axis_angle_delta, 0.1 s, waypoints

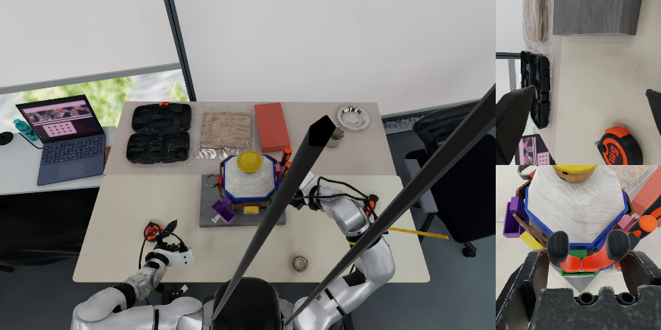R 322 -110 281, 51 52 -69, 72 -69 1, 55. L 248 216 105, 82 -25 -51, -54 -7 -84, 81. Camera -2 0 981, 49 -1 -87, -1 -100 0

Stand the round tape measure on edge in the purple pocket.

right position: 0.0 0.0 0.0; rotation: 0.93 0.15 -0.33 0.4; gripper: 1.3
left position: 0.5 1.9 -0.8; rotation: -0.20 0.72 0.66 16.0; gripper: 8.2
